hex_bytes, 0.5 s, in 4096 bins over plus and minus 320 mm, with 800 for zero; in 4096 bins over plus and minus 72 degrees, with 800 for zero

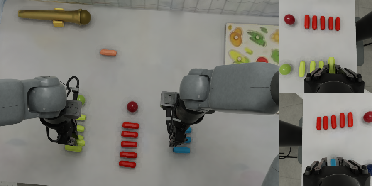R 93 1245 151, -16 94 -30, 6 31 95, 27. L -187 1252 150, 16 96 -25, -9 -24 -97, 17. Camera 1331, 0 97 23, 100 0 0

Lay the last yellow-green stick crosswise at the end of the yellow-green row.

72988D7AE86F7A981EB3D77283797B7E97F57F7FFF
